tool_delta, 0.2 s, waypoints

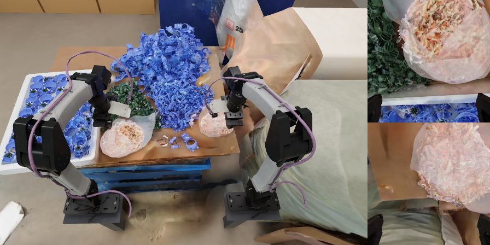R 211 738 519, -2 99 11, -8 -11 99, 89. L -283 723 500, 2 99 15, -5 15 -99, 88. Camera 1335, 2 83 55, 100 -3 0

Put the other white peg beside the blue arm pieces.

R490495490497501500501 L500500500500500500501
